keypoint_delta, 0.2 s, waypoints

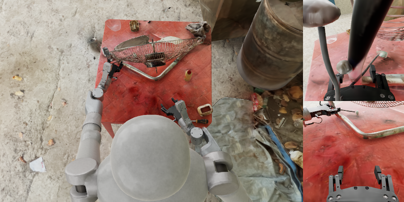R 73 1198 397, -51 34 79, 85 7 51, 64. L -228 1220 678, 34 12 93, 93 13 -35, 53. Camera 1267, -1 95 32, 100 2 0

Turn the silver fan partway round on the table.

R500500500504501502496500497 L500499502496499502504500499
